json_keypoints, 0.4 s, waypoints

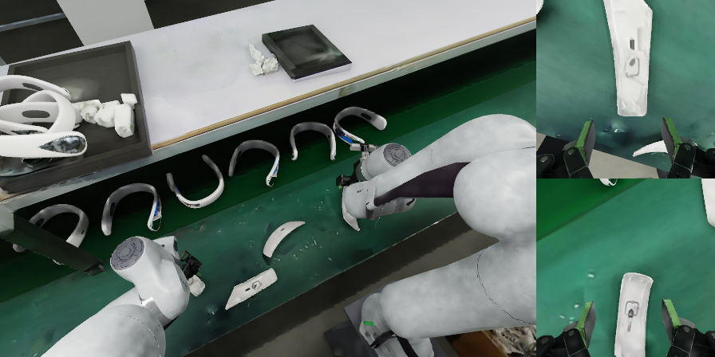R 413 -412 85, 30 -10 -95, -43 -90 -4, 77. L 329 232 88, -4 -9 -100, 52 -85 6, 77. Camera 84 86 952, 48 -23 -85, -43 -90 0
{"right": {"points": [376.9, -400.4, 199.0, 433.5, -368.8, 87.0, 392.1, -456.0, 83.2]}, "left": {"points": [333.9, 242.6, 207.3, 354.7, 190.2, 90.7, 304.1, 272.9, 85.0]}}

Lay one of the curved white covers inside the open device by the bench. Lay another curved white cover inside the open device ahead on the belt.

{"right": {"points": [383.3, -407.7, 184.7, 440.8, -376.8, 72.9, 398.6, -463.9, 69.1]}, "left": {"points": [340.2, 232.4, 189.9, 361.7, 178.8, 74.0, 308.7, 260.4, 67.4]}}
